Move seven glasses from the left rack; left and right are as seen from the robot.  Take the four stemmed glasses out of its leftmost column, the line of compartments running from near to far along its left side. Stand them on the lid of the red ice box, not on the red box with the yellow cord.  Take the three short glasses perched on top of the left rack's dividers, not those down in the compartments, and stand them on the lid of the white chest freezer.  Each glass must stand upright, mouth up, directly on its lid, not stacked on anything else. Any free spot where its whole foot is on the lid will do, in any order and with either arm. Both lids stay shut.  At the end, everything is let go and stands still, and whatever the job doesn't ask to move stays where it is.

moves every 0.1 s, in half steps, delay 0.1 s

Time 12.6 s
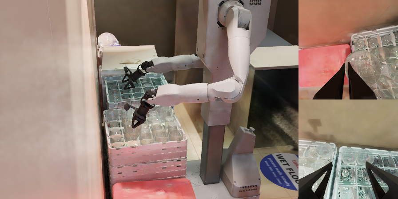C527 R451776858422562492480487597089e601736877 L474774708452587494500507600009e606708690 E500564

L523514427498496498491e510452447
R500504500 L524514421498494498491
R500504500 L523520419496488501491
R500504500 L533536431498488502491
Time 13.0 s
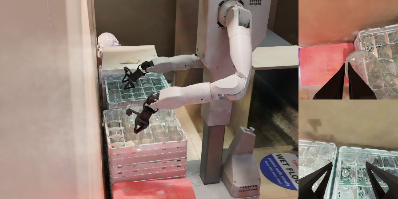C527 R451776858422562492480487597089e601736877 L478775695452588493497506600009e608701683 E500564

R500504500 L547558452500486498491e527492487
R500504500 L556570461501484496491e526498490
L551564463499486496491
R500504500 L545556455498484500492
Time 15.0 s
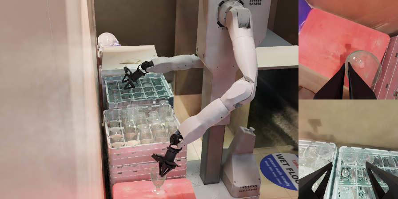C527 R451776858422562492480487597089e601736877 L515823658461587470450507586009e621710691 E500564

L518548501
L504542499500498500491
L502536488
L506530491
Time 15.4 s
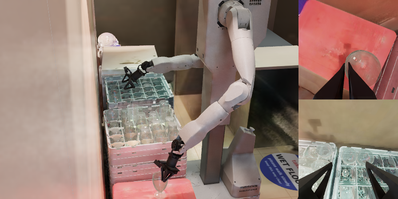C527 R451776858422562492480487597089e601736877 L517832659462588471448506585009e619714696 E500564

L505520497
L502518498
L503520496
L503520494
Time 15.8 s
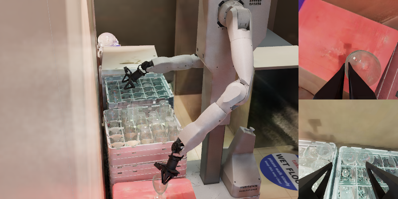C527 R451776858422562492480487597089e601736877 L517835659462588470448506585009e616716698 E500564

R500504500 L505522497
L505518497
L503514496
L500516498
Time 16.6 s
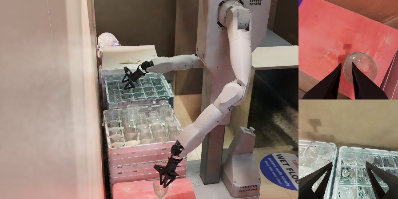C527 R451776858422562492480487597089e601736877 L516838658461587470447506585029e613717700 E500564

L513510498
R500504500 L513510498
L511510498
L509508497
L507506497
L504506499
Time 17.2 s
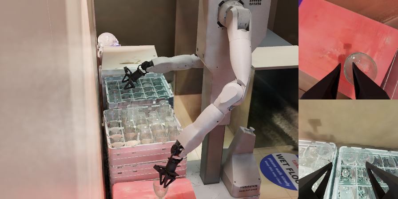C527 R451776858422562492480487597089e601736877 L516838658462587470447506585030e613717700 E500564

L502504500
L502504500
L500504500
L502506500
L500504502
L500504502
L500504500
L500504500
L500504500
hold
R503504496 L500488500
R505504493498496498500 L500472500
R508506487498494498500 L502450502
R511508486498492498500 L502434498
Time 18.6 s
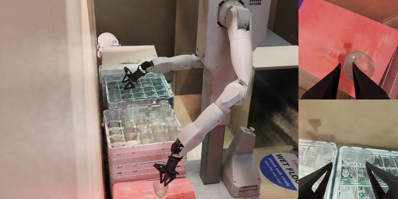C527 R452776857423563491479488597089e601736877 L517835659463588470448506585030e616716698 E500564

R510506492 L502448498
R511506494498494498492 L501458518498508500500
R515506484497492495492 L499458540498512500500
R512506488498494498500 L496472542502510500500
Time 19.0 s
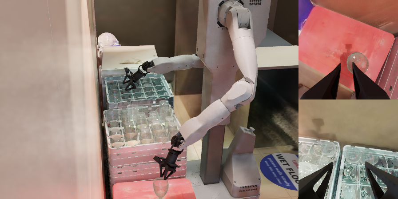C527 R454777854424564486474490596083e602735878 L516823659462587469449508586030e623711692 E500564

R515506486498492498496 L496478542502510500500
R520508481497490495500 L496474546500512500500
R520508479497488495492 L491466559500516500500
R520508479497488495495 L489466561500516500500e521498496
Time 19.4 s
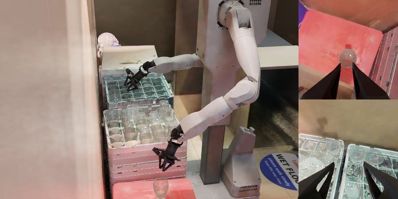C527 R457778850427565481468492594076e603735880 L515817670459587474456506590030e627709689 E500564

R520508477497488495493 L489466559500516500500e519500497
R520508479497490495500 L493470562500516500500
R522508480497488495493 L493470564500518500500
R522508478497488495495 L493468562500516500500
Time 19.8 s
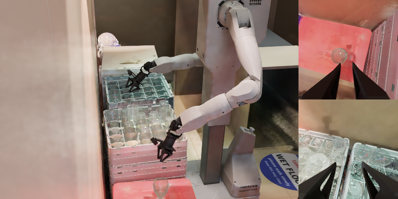C527 R461778845431567473460496592067e604735883 L512810682456587479467506594030e630707688 E500564

R520508481497488495493 L490464555500516500500
R520508479497490495495 L489464559500516500500
R520508479497490495493 L487464559500516502500
R522508478497488495495 L487464561500516502500
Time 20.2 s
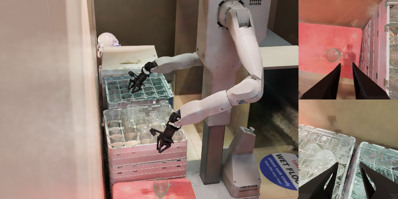C527 R465779840435568466453499588057e605734886 L511803694455588484478507597030e631706686 E500564

R522508478497488493493 L487466559500516500500e502506502
R520508481497488495500 L485464558500516500500e499508504
R516510479497488495494 L485464560500514502500
R514512476497490495500 L486466567500514502500
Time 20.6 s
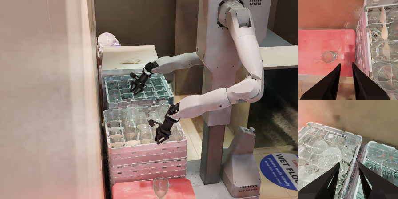C527 R469780835441569459446504584049e605734888 L509795705453588488489507599030e631705686 E500564

R510514477497490495494 L488472569502514500500
R504518476496492497500 L480472567502512502500
R495520481498494498500 L478478567500508502500
R491520482 L480484564
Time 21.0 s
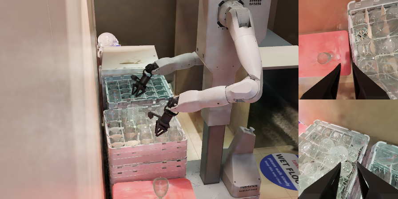C527 R471783829446570454440507580042e604734889 L507790718453588492497507600030e629707687 E500564

R492514486 L487492550502504502500e481512507
R491510492 L483508536e477508504
R493510493e489502504 L477516516
R495510493e489502504 L471514505
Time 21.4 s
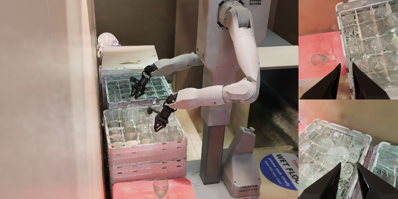C527 R470785827447570453440507579042e601734888 L506791728453588495501506600030e626709690 E500564

R495508495 L476514512
R493508503 L485510514
R493506503 L491512506e482502497
R496506501 L488512500e481498493
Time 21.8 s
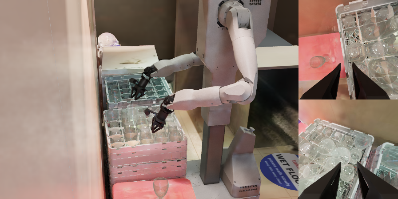C527 R470786825447570452439508579042e600734888 L502793730452588494500507600031e623711692 E500564

R496506499 L483510493
R496506499 L481506491
R496506499 L484510497
R496506499 L490510500
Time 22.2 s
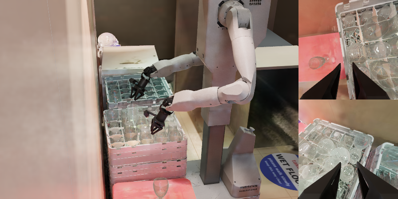C527 R469787826447570453439508579042e600734888 L501795729452588493500508600031e621711692 E500564

R496504501 L493504503
R498502502 L493500503
L496500501
L496500501
L496500501
L496500501
L496502501
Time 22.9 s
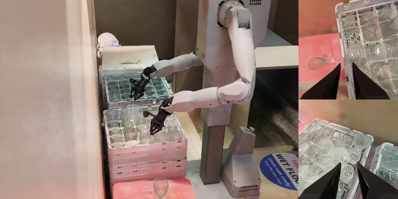C527 R469787826447570453439508579042e599734888 L500796729452588493499507600031e620711692 E500564

hold
R500504500
L502504500
L502504500
L500504500
L500504500
R493514493 L494518499
R486524485 L488532498
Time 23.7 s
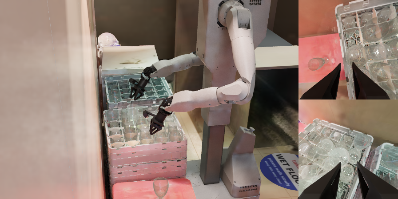C527 R469787826447570453439507579042e599734887 L500796729452587493500507600031e620712693 E500564

R480532478 L480544496
R477534471 L474548497
R478530476 L474540497
R481524480 L476530498
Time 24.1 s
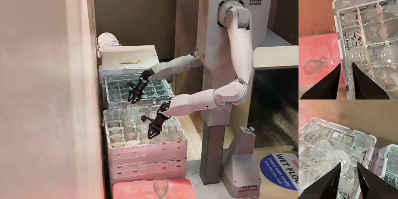C527 R465793822447570452440508579042e595734884 L497804728452588493500507600031e616714696 E500564

R484522485 L480526498
R486524485 L482526497
R492516490500498500460 L490516498500500500469
R497508495500498500460 L496506499500500500469
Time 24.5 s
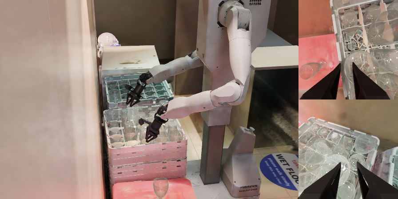C527 R462796819447570452440508579034e591735881 L493809728452587493499507600024e613716698 E500564

R500504500500500500474 L498502500500500500483
R502506500500500500492 L496502499500498500492
R502506500500500500492 L496502497500498500492
R502504500500500500492 L498502500500500500492
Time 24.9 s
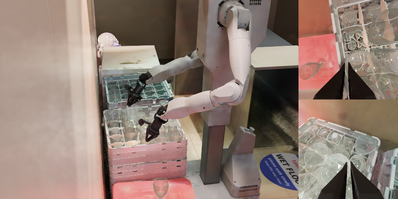C527 R461796819447570452439508579009e591734881 L493810728452588493500507600008e612716699 E500564

R500492500 L498488500
R500480500 L498472498
R500456500 L498442502
R498434498 L496422497
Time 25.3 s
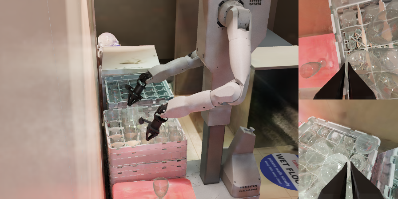C527 R463795819448571453439508579009e591734881 L494806729453588494500507600008e613715698 E500564

R494414501 L497404495
R494404501 L498394498
R496410499 L498400500
R498422498 L500410500
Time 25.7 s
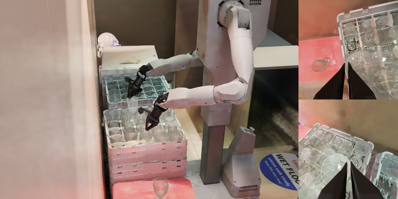C527 R462779819447571453439507579009e592734883 L493787728453588493500507600008e616711692 E500564

R498444498 L502438500e498472465
R498458500 L502456500e492472466
R498478500 L499476496
R496490499 L490482490
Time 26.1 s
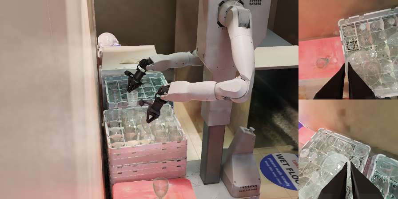C527 R462769819447571453439507579009e592734884 L495777729454589494500507600008e616706687 E500564

R498496498 L489490496
R498496498 L494494501
R498496500 L494496501
L494498499
L496498499
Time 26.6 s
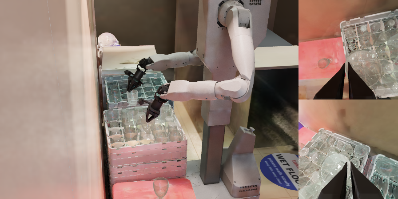C527 R462769819447571453439507579009e592734885 L494775728453588493500507600008e616706686 E500564

hold
hold
hold
hold
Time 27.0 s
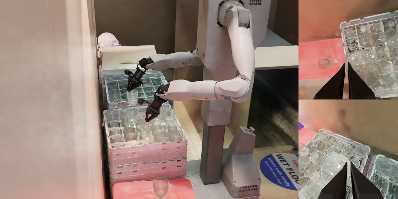C527 R462768819447570453439507579009e592734885 L494774728453588493500507600008e616705686 E500564

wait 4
R497502516500502500492 L502504490
R496502532500506500492 L504504480
R496502558500510500492 L508504465
R499506571500512498492 L512504447e505462460
R501508571502512498492 L514506444e506456456
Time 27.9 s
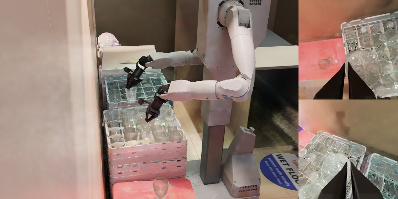C527 R460766826444569454443508582009e593734886 L494774725452588495500506600008e616703684 E500564

R502510569502512498492 L511502437
R502508567500512498492 L507498436
R500504567500512498492 L508500443
R499504571502512498492 L514506446
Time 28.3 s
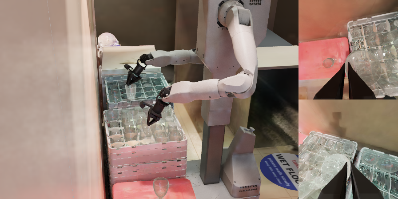C527 R459766841441570460450508586009e597733890 L496773715452588494500506600008e618695677 E500564

R499506571502514498492e513498529 L519508440
R500508569500512498492e513496529 L519508440e513464472
R499506573500512498492 L524512443498496500492e515466474
R498506577502514500492 L524512443498494500492
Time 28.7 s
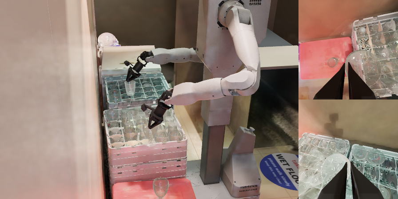C527 R458765855438570465459508591009e599732894 L498773705452587494500507600008e621689672 E500564

R500508567502512500492 L524512447500494500492
R500508565500510498492 L535518451500492498492
R499506571500512498492 L543522455500488498492
R497504573500514498492 L546526460499488496492
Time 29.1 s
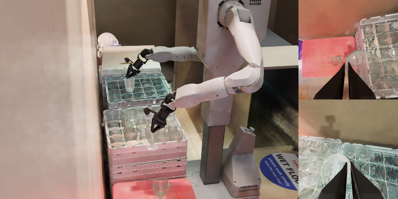C527 R457764869435570471467508594009e601732897 L502774696451587492494507600008e624684669 E500564

R499508573500514498492e507494530 L547528466499490496492
R500510569500512498492e504492533 L546526468500488498492
R499508575502510498492 L545524465500488498492
R498506579502514498492 L549526466498488498492
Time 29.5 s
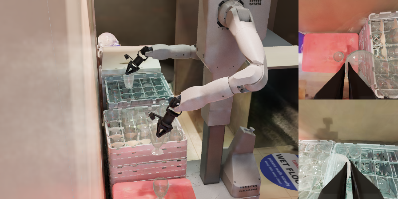C527 R456764883432570477475509597009e601731901 L510778689453587488486506599008e629681667 E500564

R499506573502514498492 L551528467498486498492
R500508567500512498492 L548526468500488498492
R500512569500512498492e501494529 L550526470500488498492
R499510575500512498492e498492532 L549526466498488498492
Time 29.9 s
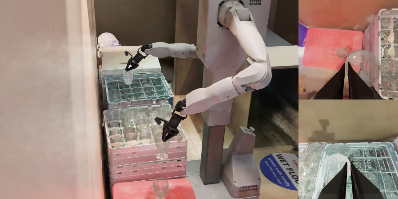C527 R454763898430570483485508598009e601730903 L518781684454587484478506597008e633678666 E500564

R498506577502512498492 L547526466498488498492
R496504581502514498492 L547526466500488498492
R497506571500512498492 L549526464498486498492
R496506566500512498492e495492528 L550524462498486498492
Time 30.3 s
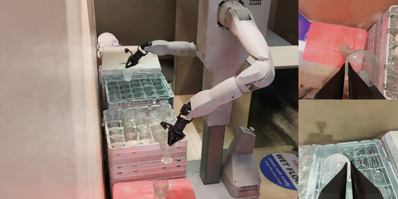C527 R454763913430570490493508599009e600728908 L526785678455587480469506595008e636675665 E500564

R495502574502514498492e494490531 L549526464498488498492
R496500581502512500492 L549528464498488498492e522496500
R496502579502512500492 L547528466500488498492e520498502
R496504577502514498492 L550536470501488496492
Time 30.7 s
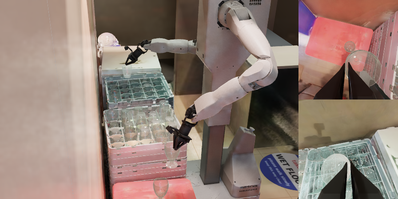C527 R453762927429570496502508600009e598726912 L533787672457587476461506592008e639672664 E500564

R495504572500514498492 L552542471501488496492
R495502572500512500492e487488528 L548540472498488498492
R495502574502512498492e488484534 L541544475500490498492
R496500581502512498492 L538550479501492496492
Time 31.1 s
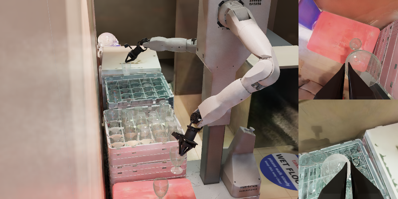C527 R451762940429570501511509599009e596725915 L541793666460587472454507588008e641673665 E500564

R496500581502514498492 L534550482500492498492
R494500576502514500492 L531554485500492498492
R493502572500514500492 L526560489
R495502572500512500492e484484532 L524560492500496498492
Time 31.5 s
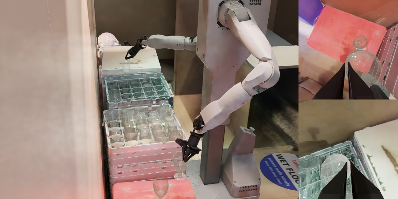C527 R450761955430570509520508598009e593722919 L546801663461587470449507586008e642677667 E500564

R494500576502512498492e483480536 L518560493
R495496584504512499492 L509558496
R495496582502514498492 L503554496
R494498576500514500492 L502556498
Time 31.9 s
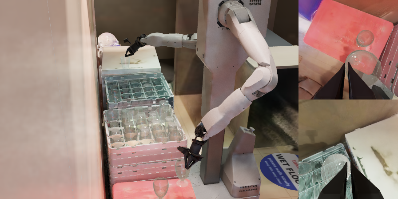C527 R449760970431571515528508596009e589719923 L549813662462588470448507585008e643685672 E500564

R495500574500514500492 L502558498e498554534
R495498574502514500492e477478528 L502556498e498552534
R494496576502514498492e476474534 L506560503
R495492584502512498492 L511566506
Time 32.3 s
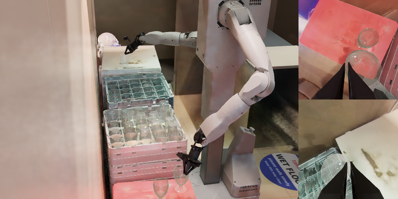C527 R448760983432571521537508592009e583716926 L547822661462587469448507585008e641694677 E500564

R495492584502512500492 L506560501
R495502572502512500492 L500550498
R496514558500510500492 L498542500
R498518542500508498492 L499534496
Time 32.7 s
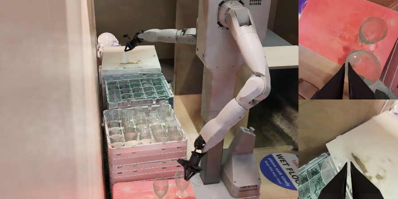C527 R447759998434570527545508589009e578711930 L549832662462588470448507585008e639701683 E500564

R500524524 L502526498
R500528512 L504520499
R503528509 L505518497
R504526509 L503516496
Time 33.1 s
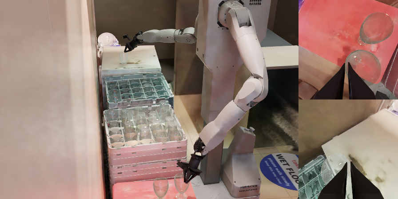C527 R446763999435571528547508588009e574710931 L548836662462588470448507585008e637704685 E500564

R503520509 L502514498
R501518506 L504514499
R501518504 L507516497
R503518505 L506518499
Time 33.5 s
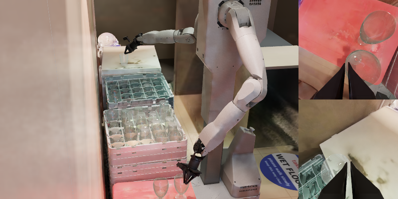C527 R446767999435571528547508588009e573710930 L548838662462588470448507585008e636705687 E500564

R503518505 L505514497
R503512505502502500532 L504510499500498500524
R502508502502502500532 L504508499500498500524
R504508501500500498525e504498509 L505506497500500498519
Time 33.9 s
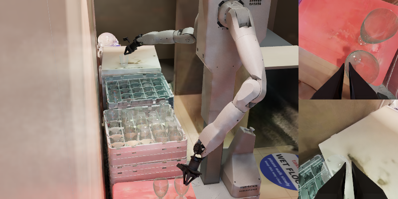C527 R446768999434570528547508588024e572710930 L548839662462587469447507585019e636706688 E500564

R506512501501500496506e504498509 L510508500
R507512505 L512510500
R511512508 L510508500
R506512499 L508508499
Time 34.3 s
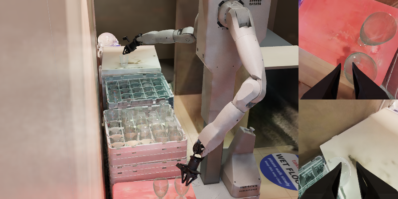C527 R445766999434569529547509588039e572709931 L547839662462587469447506585030e635706687 E500564

R504512499 L506506499
R504510499 L504506499
R502504498 L502504500
R502504500 L502504500
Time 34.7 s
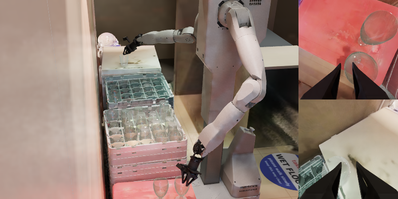C527 R446767999434570529547508588039e573709931 L547839662462587470447507585030e635706687 E500564

R500504500 L500504500
L500504500
L502504500
hold
L500504500
hold
L500504500
L500504500
hold
R500488500 L500498500
R500472500 L500492500
R499448496 L500486500
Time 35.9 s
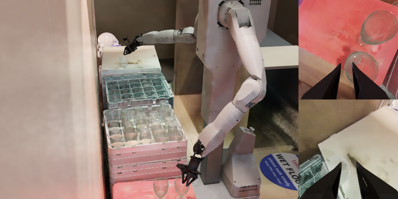C527 R446767999435571529547507588039e573709931 L548839662462587470447507585030e636706687 E500564

R501432494 L502482500
R499448494500498502500 L502488500
R504478466500492502500 L500480498
R511498439500488500500 L500472498
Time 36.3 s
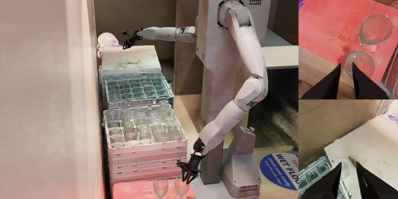C527 R446754999434569529547507588039e577709933 L548835662462588470448507585030e637703685 E500564

R514516421498486498500 L500462502
R515530417496488497500e545518496 L500456500
R514526421498488500500e545514500 L498458512500504500500
R515520428500488500500 L496464520500506500500
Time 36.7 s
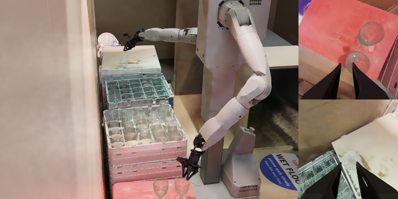C527 R448755987433570523539508592039e584712932 L548827662462587470448507585030e640698681 E500564

R512516431500488500500 L493472525500508500500
R512518425500488500500 L493478529500508500500
R513520427500488500500 L493482529500506500500
R516524426498488500500e535506500 L491484529500508500500
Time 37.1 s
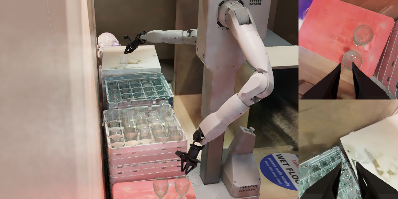C527 R449756973430570517531507595039e591714931 L546821667461587471451507587030e641694678 E500564

R516524426498488500500e534504504 L492484531500508500500
R515520430500488500500 L493486529500508500500e510500500
R510510435500488500500 L491484529500508500500e510500500
R511510431500488502500 L494486531500508500500
